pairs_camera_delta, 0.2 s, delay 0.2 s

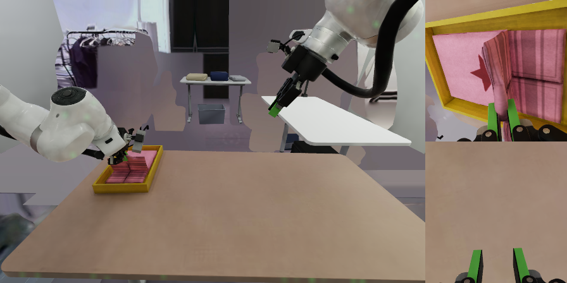R 180 -93 556, -47 73 50, 25 -43 87, 35. L -344 59 734, -4 49 87, 3 87 -49, 12. Camera 498, 2 -89 -45

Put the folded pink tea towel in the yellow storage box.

R: grip=+1 | L: position x=+3 y=+55 z=-28 rotation rx=+0.5 ry=-0.1 rz=+0.1 grip=-11
